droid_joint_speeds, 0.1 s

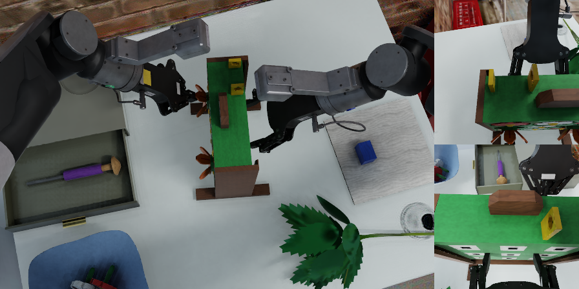R joints 65 64 -86 -96 46 15 43, 423 -125 137, 15 69 -71, 98 -20 1, 64. L joints -89 16 116 -57 -59 6 -56, 498 -39 139, -11 -59 -80, -98 19 0, 0. Camera 157 14 980, 28 -8 -96, -28 -96 0

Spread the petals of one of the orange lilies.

[0.00, 0.00, 0.00, 0.00, 0.00, 0.00, 0.00, 0.08, 0.01, 0.02, 0.01, 0.01, 0.01, -0.01, 0.00, 1.00]
